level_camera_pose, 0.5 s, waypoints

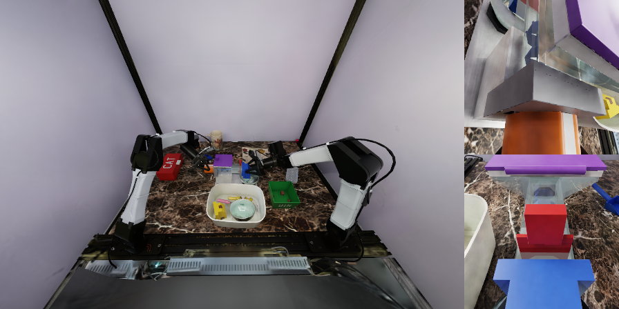R 82 527 493, -92 39 3, 3 0 100, 42. L -132 532 502, 74 50 -44, -2 -64 -77, 48. Camera 643, 0 65 76, 100 0 0
R521632373408539503503500600042 L467633375574550456498436423048

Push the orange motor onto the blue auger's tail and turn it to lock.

R520632373408539503503500600072 L467633374574548453497432426037
